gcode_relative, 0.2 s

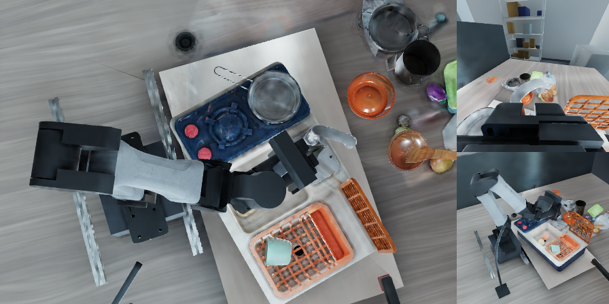R 329 -46 185, 93 25 -28, 25 -97 -1, 0. Camera 126 -181 1525, 4 13 -99, 95 -30 0

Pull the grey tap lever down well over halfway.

G91 G1 X1.0 Y0.8 Z-2.6
